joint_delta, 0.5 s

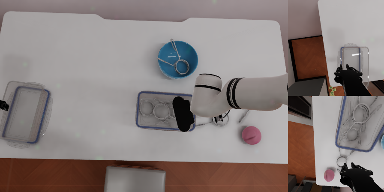R joints 75 93 -9 72 81 -55 -206, 319 -283 65, 7 -39 -92, 98 19 -1, 24. L joints -35 -67 -34 -54 -95 56 189, 309 447 80, 0 0 -100, -13 -99 0, 24. Camera 160 -8 846, 25 -2 -97, 2 -100 3

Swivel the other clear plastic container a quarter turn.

R500500500500500500500501 L502478502528502491515476
